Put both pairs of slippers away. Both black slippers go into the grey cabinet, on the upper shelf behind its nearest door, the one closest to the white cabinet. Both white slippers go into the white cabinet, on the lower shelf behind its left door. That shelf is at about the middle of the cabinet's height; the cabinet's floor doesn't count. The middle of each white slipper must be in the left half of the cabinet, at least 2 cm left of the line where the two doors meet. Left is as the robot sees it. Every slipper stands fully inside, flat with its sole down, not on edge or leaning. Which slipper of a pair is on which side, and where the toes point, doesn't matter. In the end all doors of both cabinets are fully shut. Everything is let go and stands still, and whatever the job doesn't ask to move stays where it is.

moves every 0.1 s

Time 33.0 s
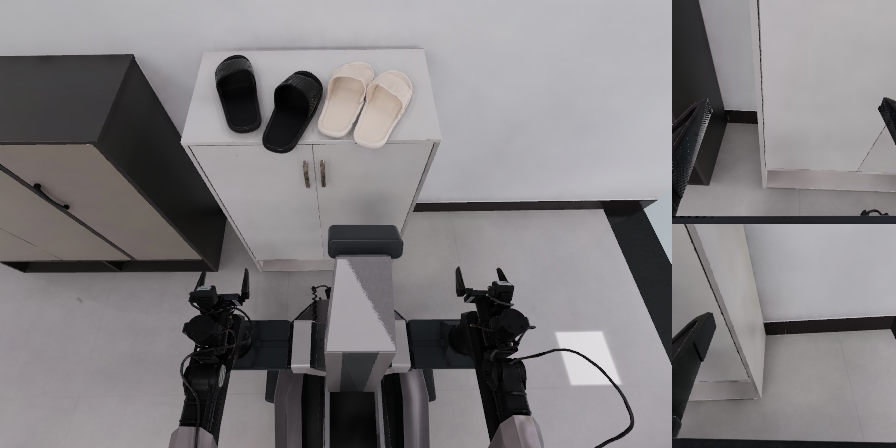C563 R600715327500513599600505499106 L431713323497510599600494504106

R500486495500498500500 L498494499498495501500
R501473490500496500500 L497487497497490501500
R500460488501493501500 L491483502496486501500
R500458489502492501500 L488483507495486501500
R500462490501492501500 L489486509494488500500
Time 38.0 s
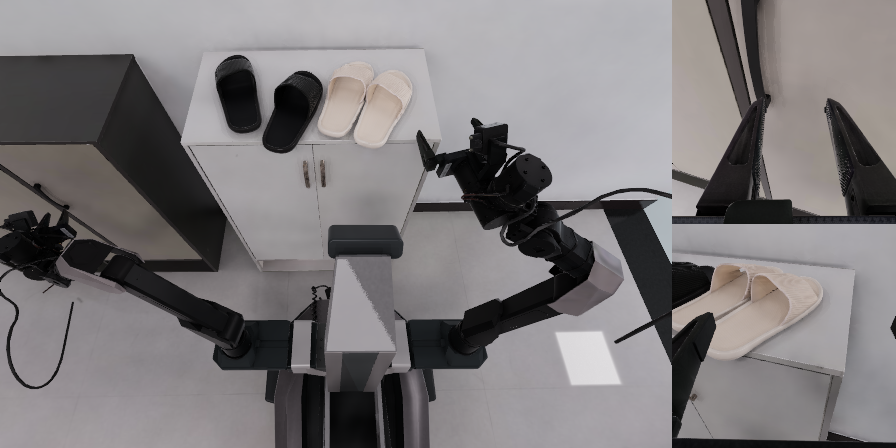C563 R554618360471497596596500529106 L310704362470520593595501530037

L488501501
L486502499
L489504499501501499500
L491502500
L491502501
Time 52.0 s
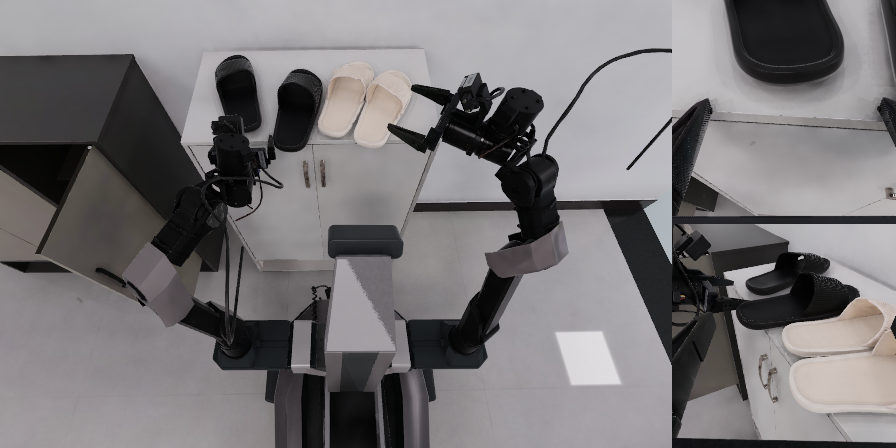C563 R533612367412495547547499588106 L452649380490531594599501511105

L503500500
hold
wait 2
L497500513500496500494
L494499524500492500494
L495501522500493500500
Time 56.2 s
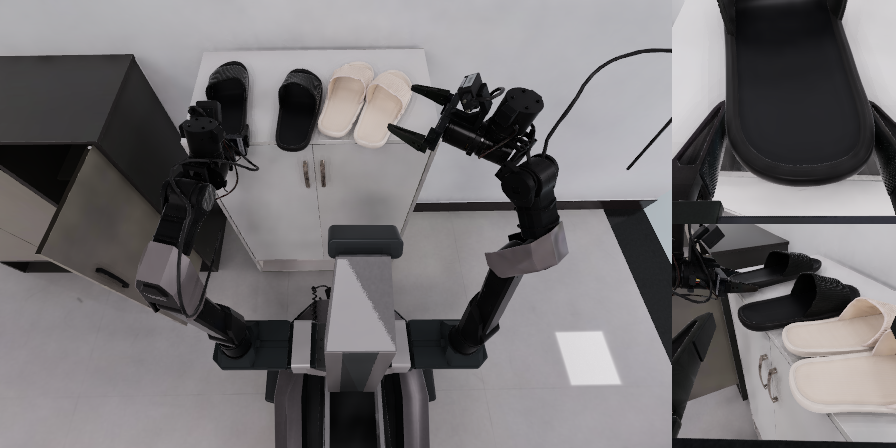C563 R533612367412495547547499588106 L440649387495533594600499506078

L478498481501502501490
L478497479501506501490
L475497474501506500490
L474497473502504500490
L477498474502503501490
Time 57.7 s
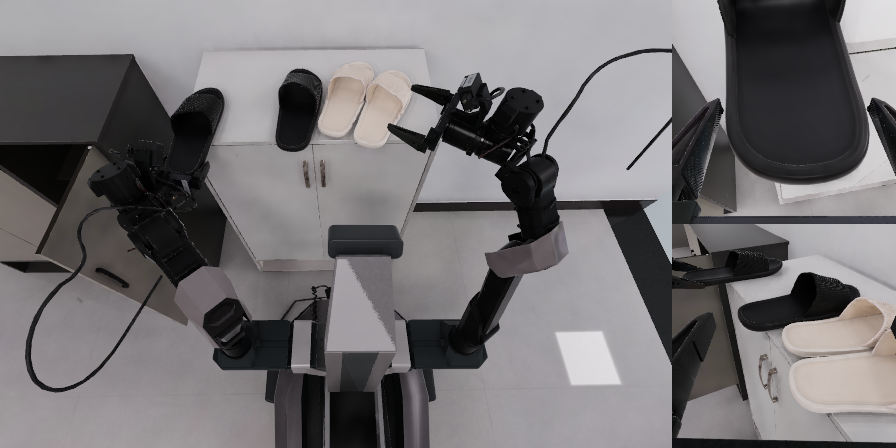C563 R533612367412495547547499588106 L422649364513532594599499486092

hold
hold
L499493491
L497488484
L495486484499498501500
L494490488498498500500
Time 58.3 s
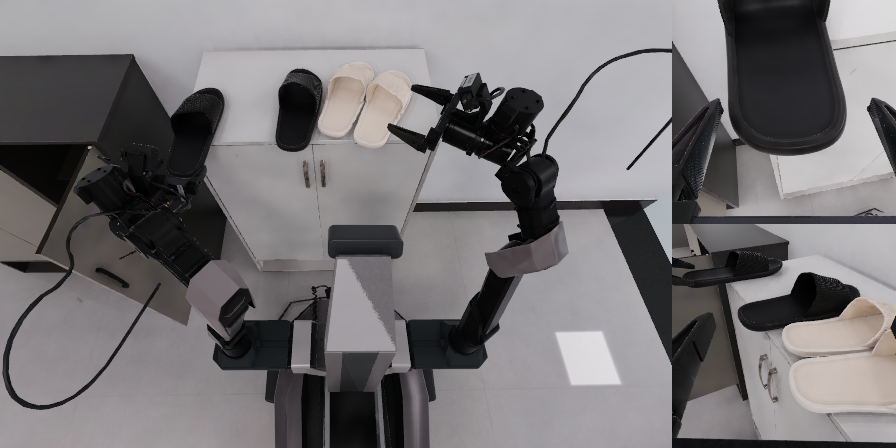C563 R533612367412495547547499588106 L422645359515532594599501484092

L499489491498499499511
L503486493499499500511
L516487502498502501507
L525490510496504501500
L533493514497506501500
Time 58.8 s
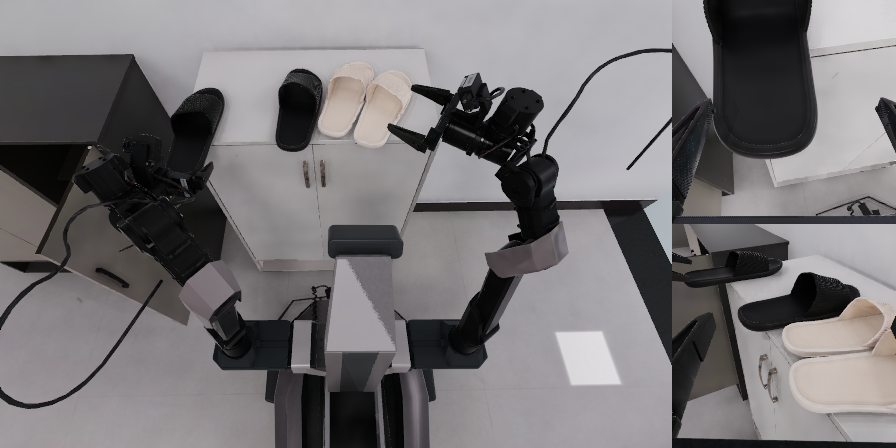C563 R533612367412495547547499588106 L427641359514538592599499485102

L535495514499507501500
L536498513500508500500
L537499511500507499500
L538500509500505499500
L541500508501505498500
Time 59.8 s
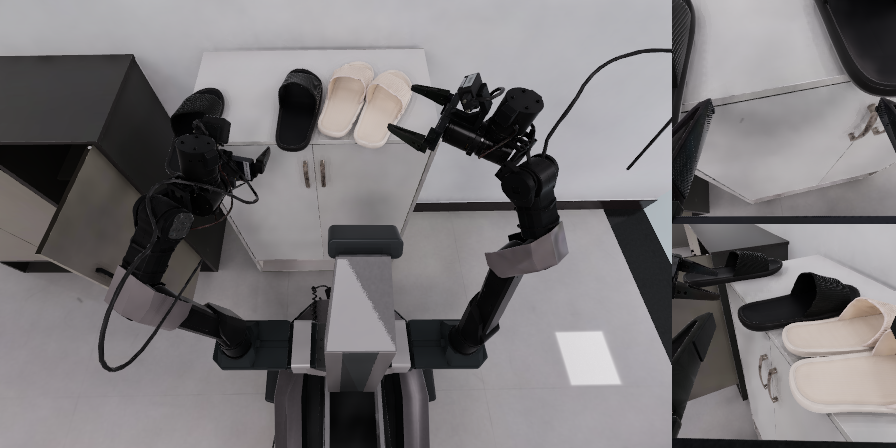C563 R533612367412495547547499588106 L457640368517536592598499482102

L540501501502501500500
L539503500502501500500
L533501499502499499500
L529501498502499500500
L524501498
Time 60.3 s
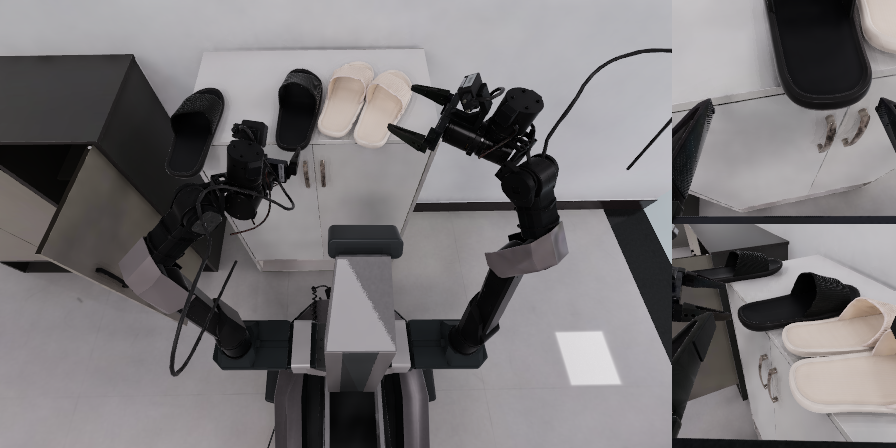C563 R533612367412495547547499588106 L471641368515533593599501484102

L517500499
L511500502501500499500
L508502505
L506503506
L506504507500499500500
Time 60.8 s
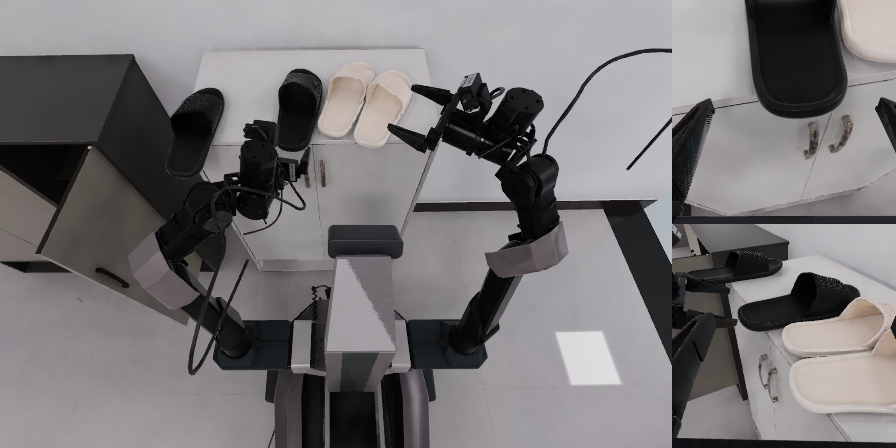C563 R533612367412495547547499588106 L476641369515532594599500484102

L506504507
L507504507
L505503505501499500500
L503502503
L502501501
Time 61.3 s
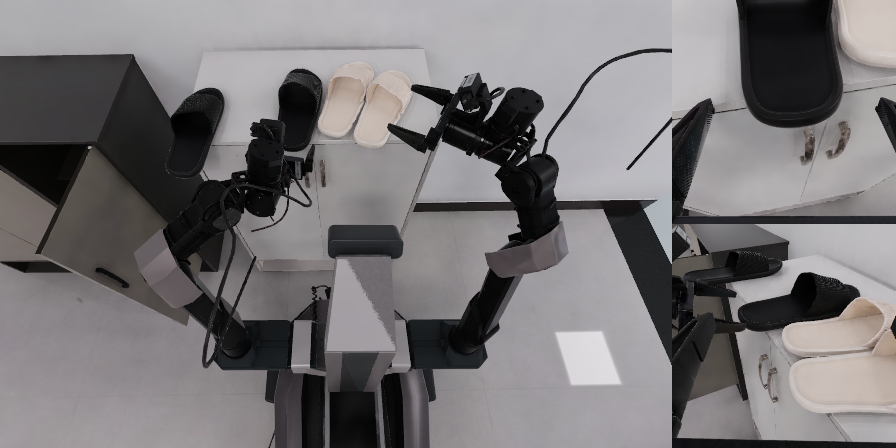C563 R533612367412495547547499588106 L478642371515531594599500485102

hold
hold
hold
L502506510
L505511518
L503512515
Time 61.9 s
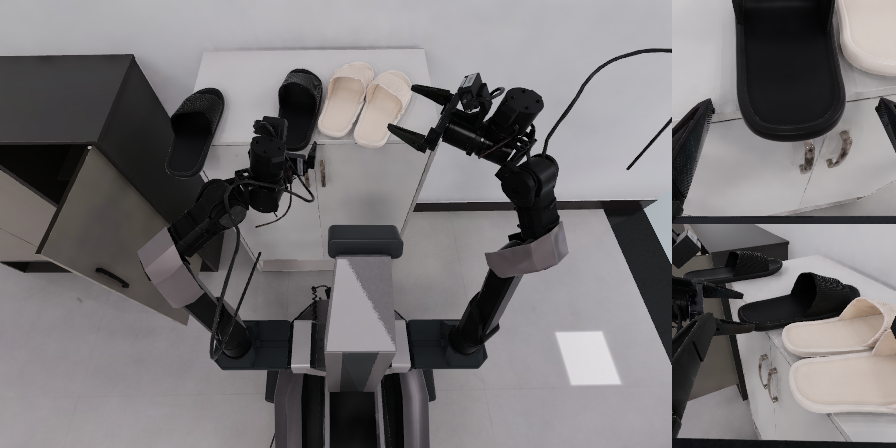C563 R533612367412495547547499588106 L479644375514531594599500485102

L502510513
L502507513
L501506512500499500500
L502507510
L502505509
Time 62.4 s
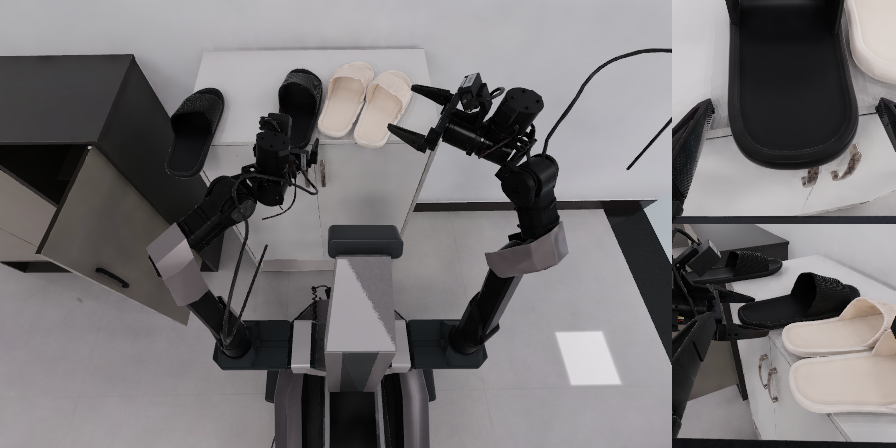C563 R533612367412495547547499588106 L479647380513531594599500486102

L501504508
L501504508
L501504507
L501503505500500500460
L501502502500500500460
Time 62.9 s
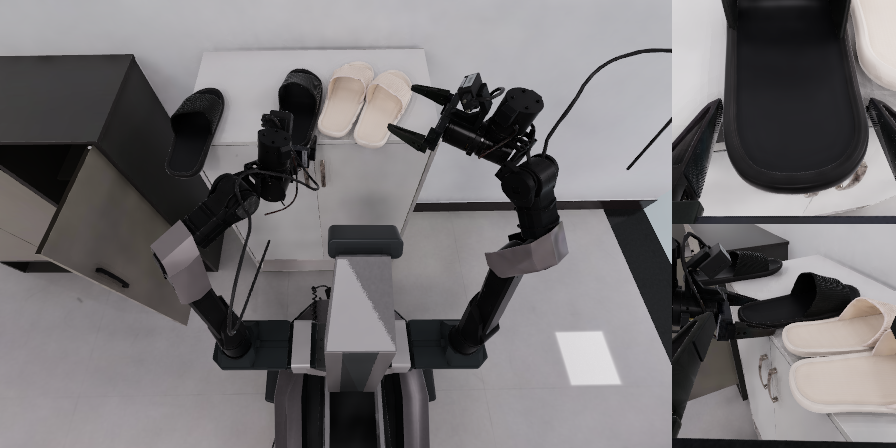C563 R533612367412495547547499588106 L480649383513531594599500486090

L501500501500500500460
L501500500500500500460
L501501500500500500460
L501502500499500500460
L500499500
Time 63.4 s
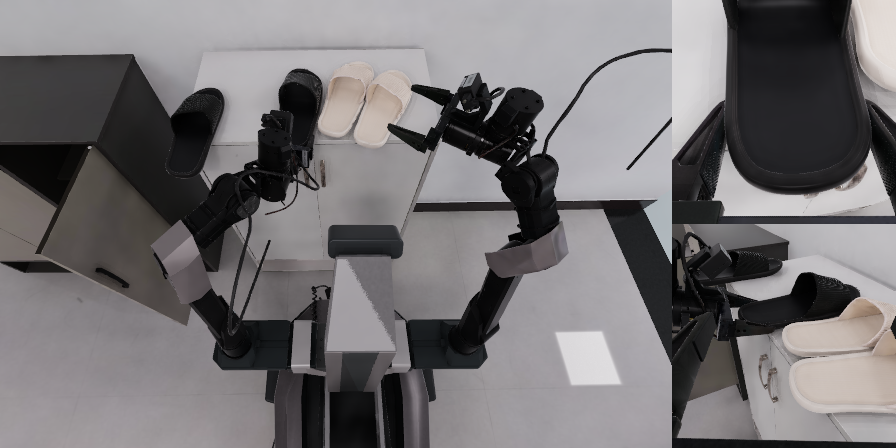C563 R533612367412495547547499588106 L480648383513531594599500486077

L500497500
L501498499
L501498499
L500499500
hold
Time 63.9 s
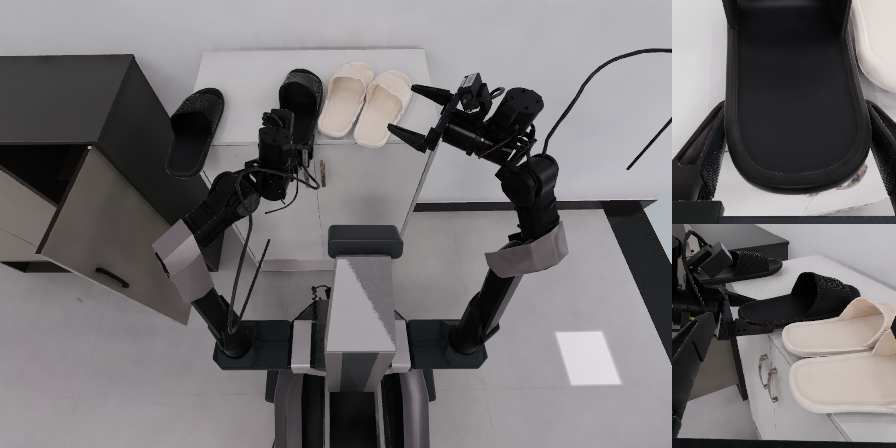C563 R533612367412495547547499588106 L480648383513532594599501486077

hold
L487498493500503500490
L474497486500506500490
L476497487501504500490
L473498486501502500490
L471498484501505499490
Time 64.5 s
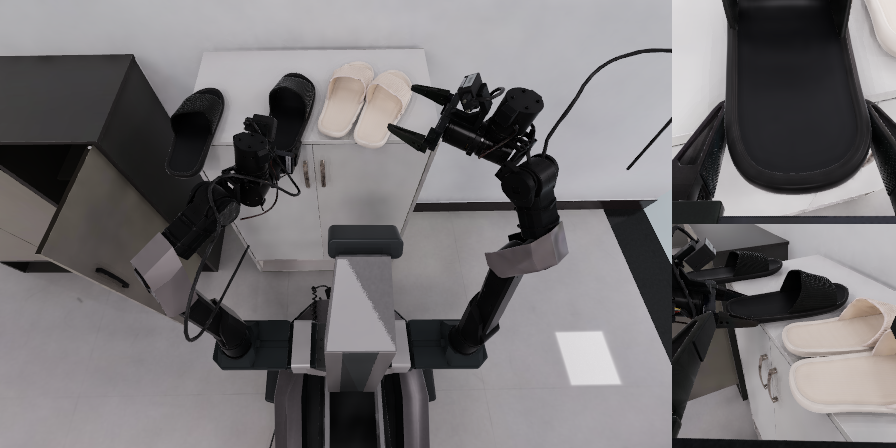C563 R533612367412495547547499588106 L472648378521532592598500478077

L475498486500504499490
L471498484501502500490
L471499481501504500490
L476499484
L474500481501501499490
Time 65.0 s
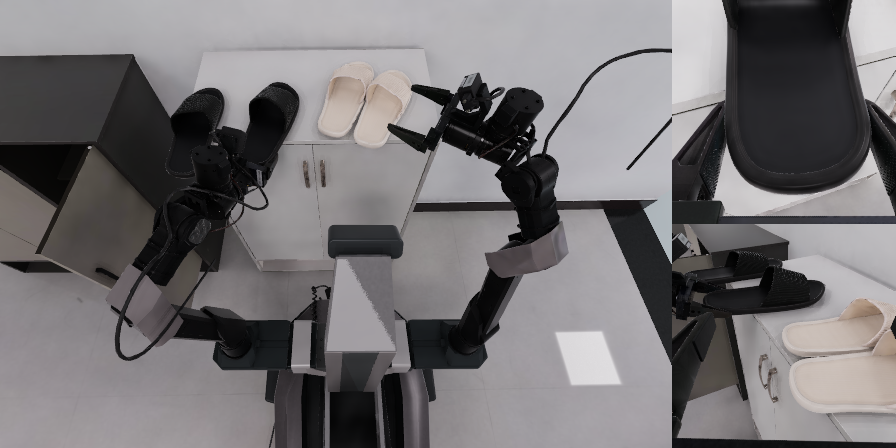C563 R533612367412495547547499588106 L460648371527532591596500471077

L474502478501503499490
L479501483
L487500492500498500516
L497499499500499500516
L500499500500500500513
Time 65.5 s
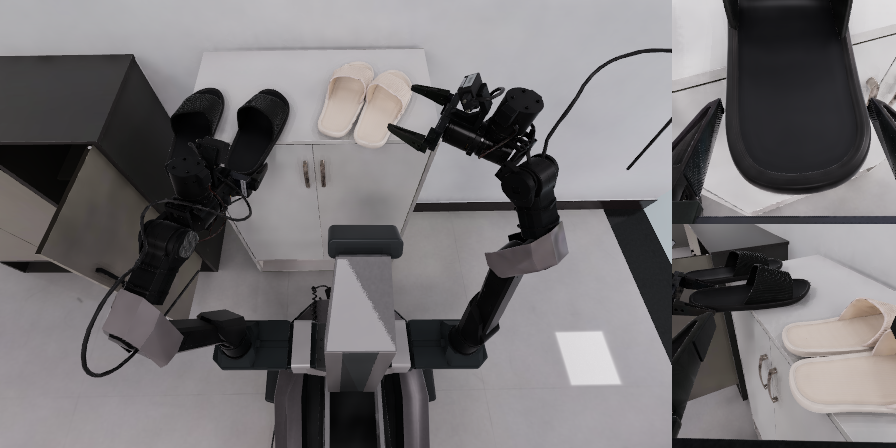C563 R533612367412495547547499588106 L454649365529531590595500469090

hold
hold
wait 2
L497492490
L494483480
L502476481502502501515
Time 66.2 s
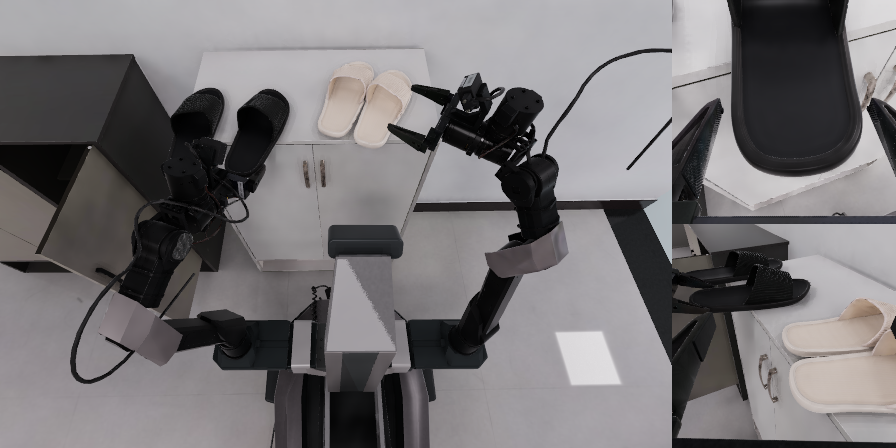C563 R533612367412495547547499588106 L454647363528533590595500470091

L512472486504504501515
L527479498505506502509
L537489508504507503500
L541495512503507503500
L539496512503504503500
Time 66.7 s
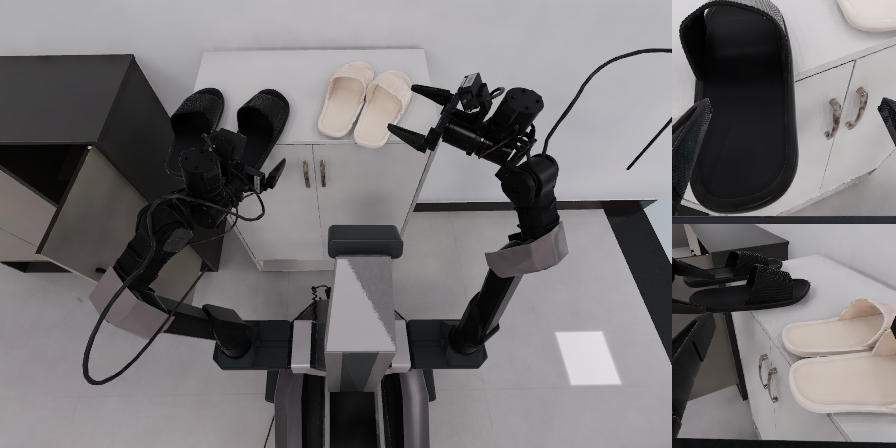C563 R533612367412495547547499588106 L466638363532527591593507464105

L538495511504502502500
L540496511504502503500
L526499507502502502500
L524502510501501502500
L526503514502499502500
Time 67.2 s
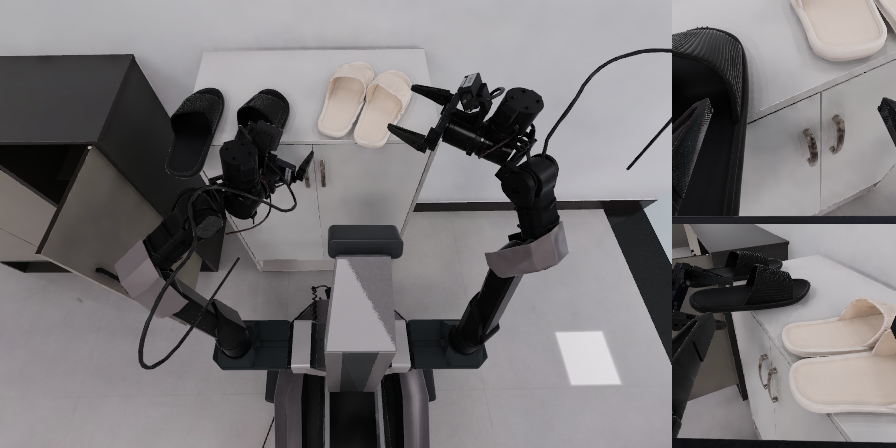C563 R533612367412495547547499588106 L478637367533525591592513463105

L533503518503498502500
L534512522502499504500
L529515524501499503500
L517511518501498502500
L512510518
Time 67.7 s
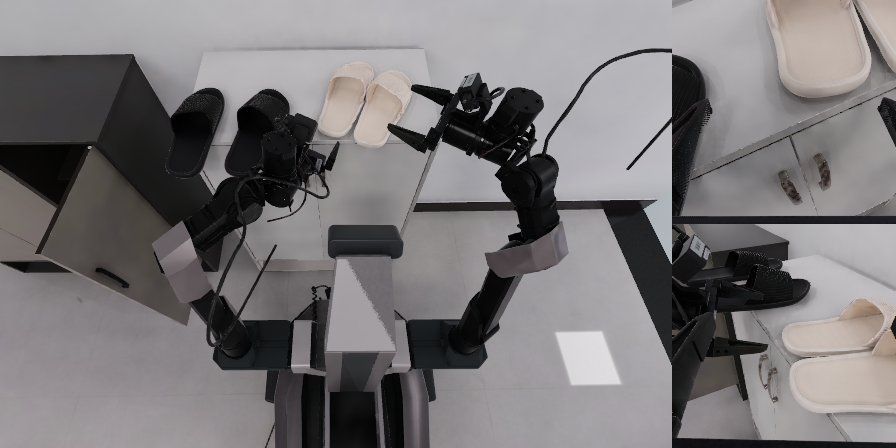C563 R533612367412495547547499588106 L492641378529523593593518467105

L512512521
L517512519
L522511514
L515506507
L514500502
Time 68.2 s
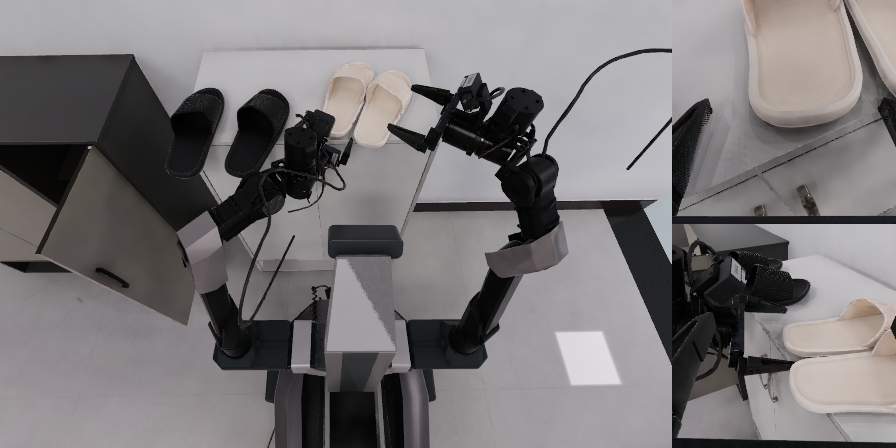C563 R533612367412495547547499588106 L499646385529524593592519467105

L515499499
L517500498
L512503499
L510502499
L509501499
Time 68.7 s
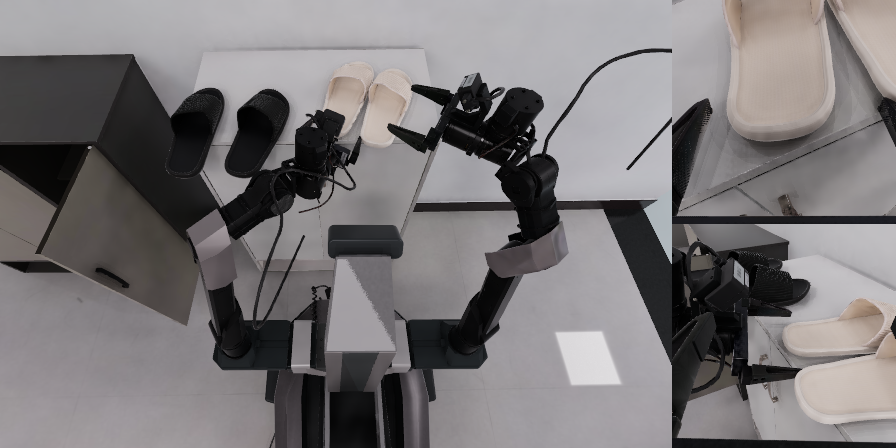C563 R533612367412495547547499588106 L504645384528522593593518467105

L510501499
L509502499
L509502499
L509502499
L507502499
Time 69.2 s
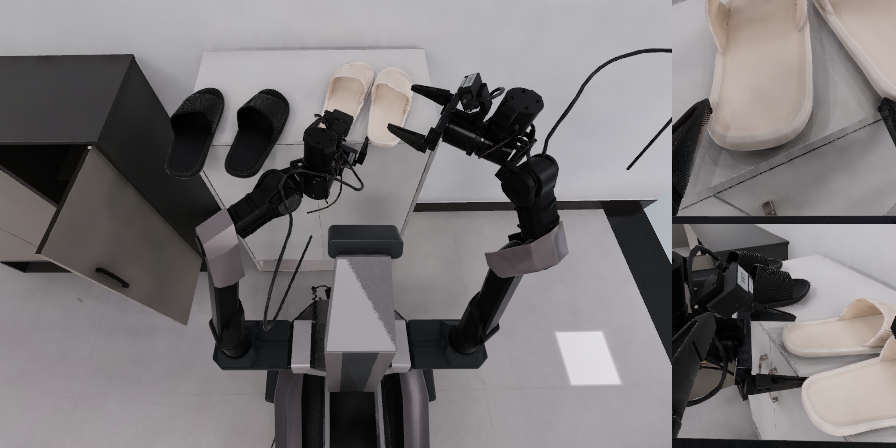C563 R533612367412495547547499588106 L508645384528522593593519467105

L504502499
L502502499
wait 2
L491502504498501499500
L481503508496501497500
L481501507497500497500
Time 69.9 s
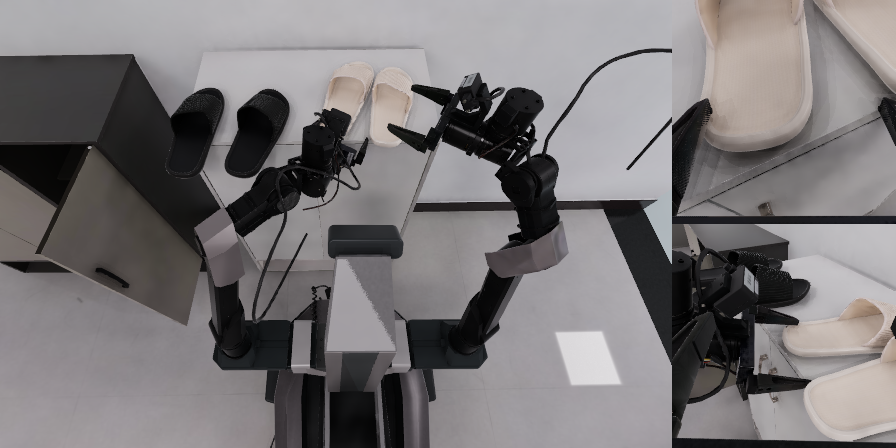C563 R533612367412495547547499588106 L508646385532525592592515464105

L482500509498498497500
L489503511497500495500
L491503509498500496500
L496503509498499496500
L500503509498499496500
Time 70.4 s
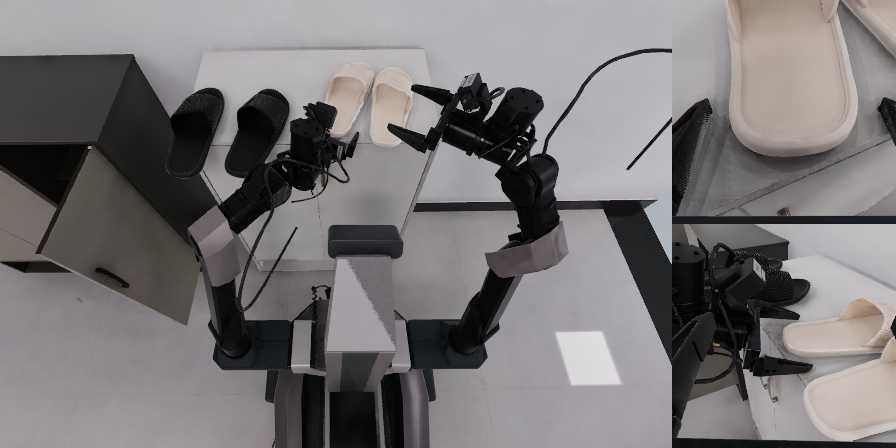C563 R533612367412495547547499588106 L503647389532526591593507465105

L499501507499499497500
L501503507499499498500
L502502506499499497500
L503503507499499497500
L503502507499499497500
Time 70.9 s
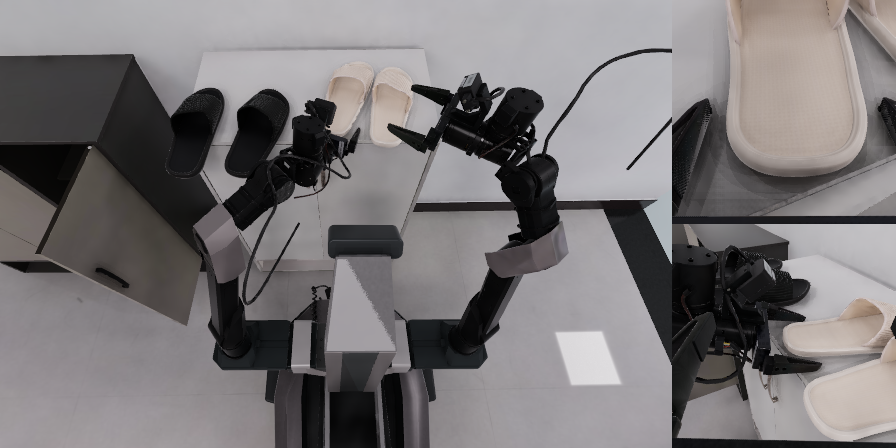C563 R533612367412495547547499588106 L504648392532526591594502467105

L502502505499500498460
L501501502500500499460
L498501501500500500460
L498500500500500500460
L498499500500500500460
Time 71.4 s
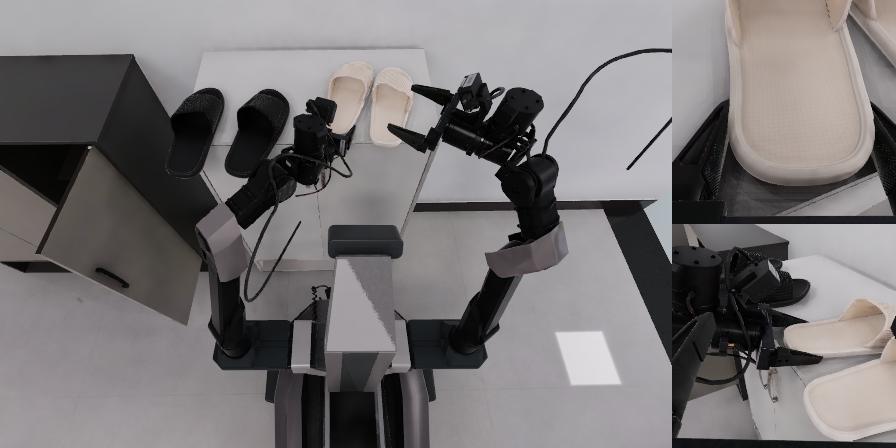C563 R533612367412495547547499588106 L504649393532526591594500467076

L499500501500500500460
L498500501500500500460
L498497500
L498495499
L499497500
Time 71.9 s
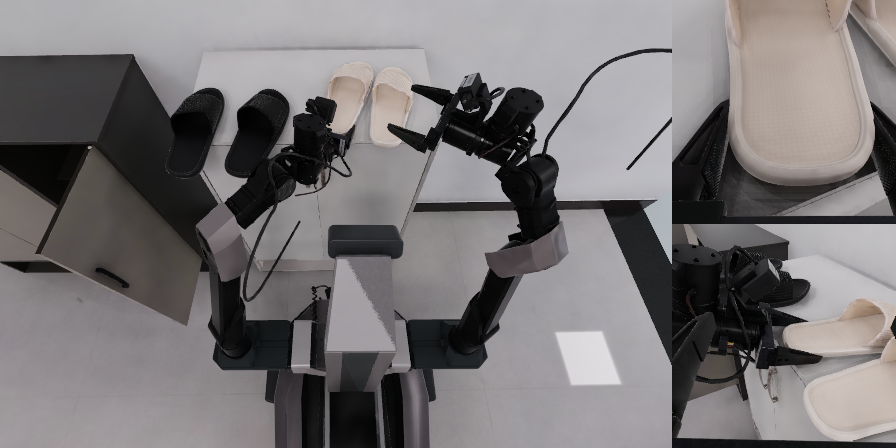C563 R533612367412495547547499588106 L504648393532526591594500466076

L499497500
L499498500
L499498500
L499498500
L499498500
L499498500
L499498500
L499498500
L499498500
L499498501
L498498501
L498498500
L499498500
L490497491
L481495481500501500490
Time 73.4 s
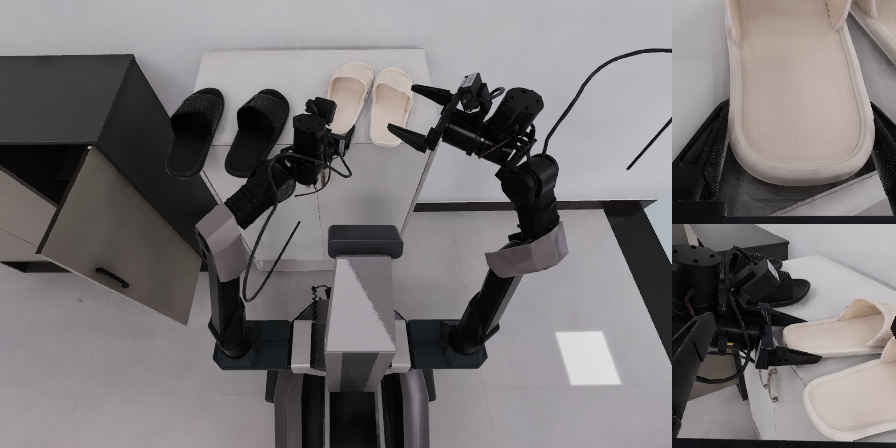C563 R533612367412495547547499588106 L503648392532526591594500466076

L473497473500502500490
L471497471500503500490
L473500472
L474501473501502499490
L484500483501502499514
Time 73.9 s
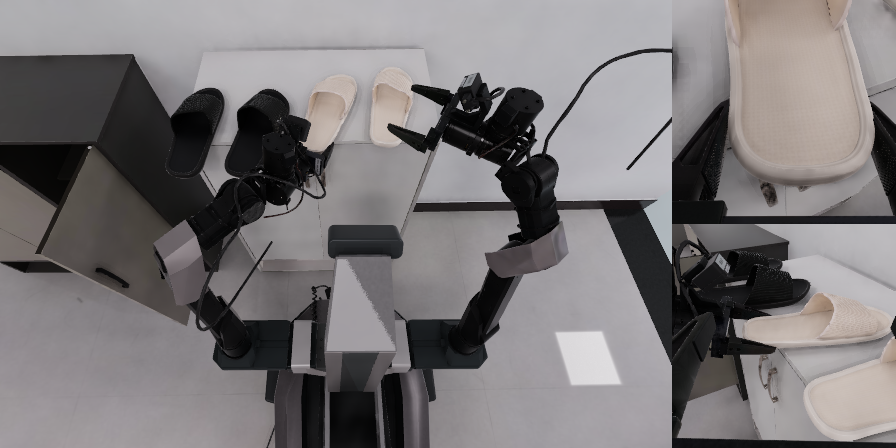C563 R533612367412495547547499588106 L491649379535527590593500463076

L492500492500501500513
L498499499500500500511
hold
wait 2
L496491489
L492483478
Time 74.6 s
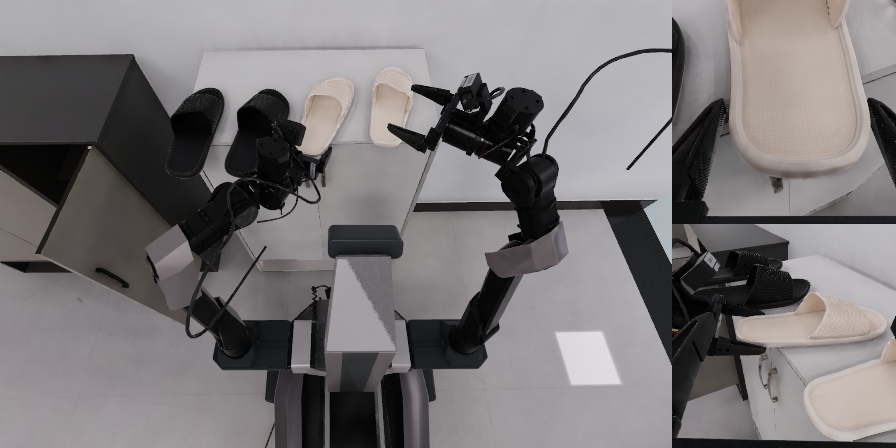C563 R533612367412495547547499588106 L490648377535527590593501463087

L491478473500499494500
L489476473500498488500
L493483479499496484500
L497490485499495482500
L499495488499495481500
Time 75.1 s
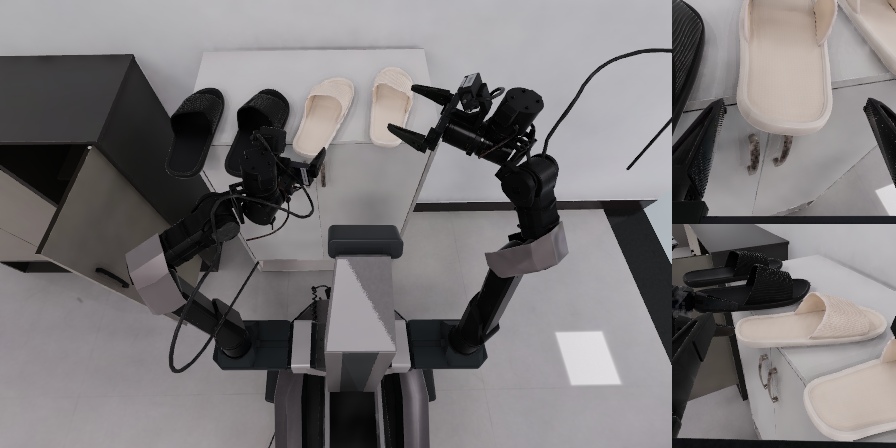C563 R533612367412495547547499588106 L487640367534521592593478470087

L499497489498495481500
L497497490498495481460
L496497492498495480460
L495500493498495480465
L495501493498495481484
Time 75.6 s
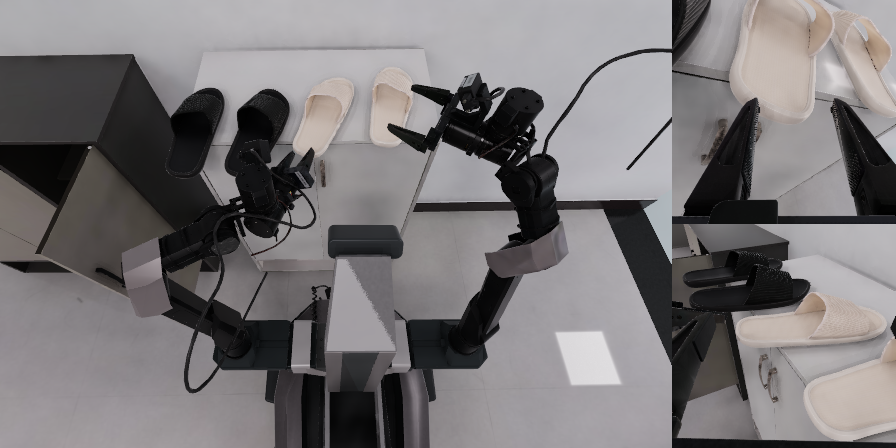C563 R533612367412495547547499588106 L486640363531513594583447481043

L495502494498495481494
L495502495498495480500
L494504496498495480500
L494505496498495481500
L494506497497495481500
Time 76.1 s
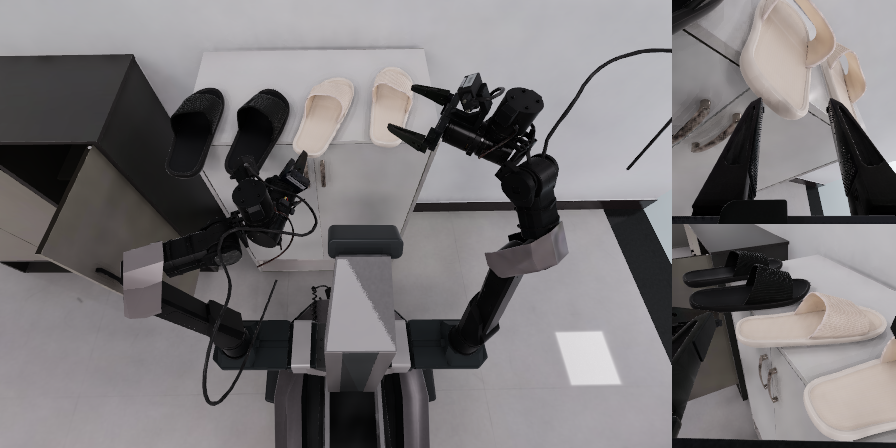C563 R533612367412495547547499588106 L484642361525507597561421490040

L495506498497495480500
L495506500498495480500
L494507500498495481500
L494508502498495481500
L494508503499495480500
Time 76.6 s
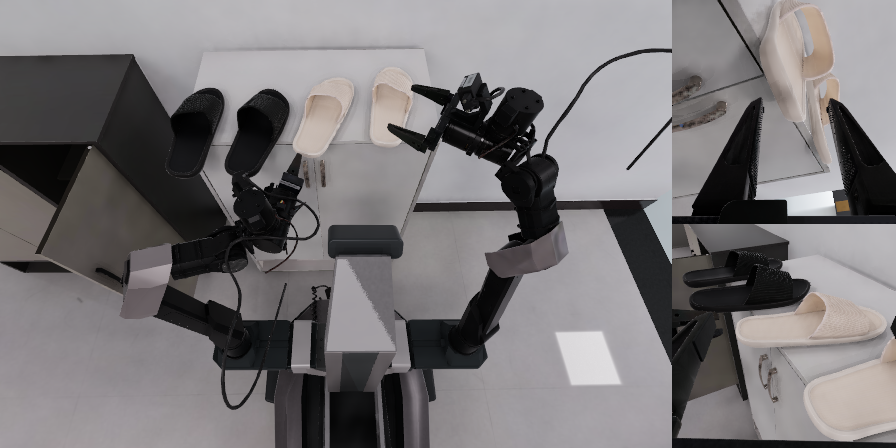C563 R533612367412495547547499588106 L483645361520504598534406497040

L494508504499495483500
L495508505499496487500
L495507505499496488500
L497504503500497492500
L497504503500498493500
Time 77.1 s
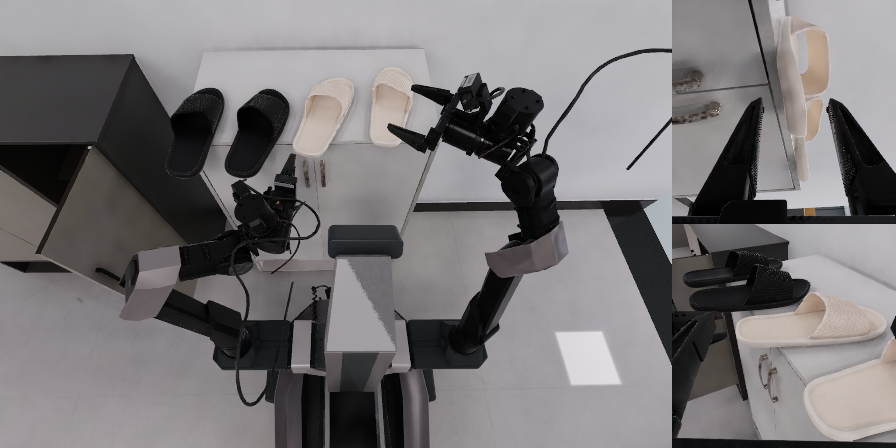C563 R533612367412495547547499588106 L480647363514500599509400499040

L498505505500498491500
L498506505499498492500
L499504503500499496500
hold
hold
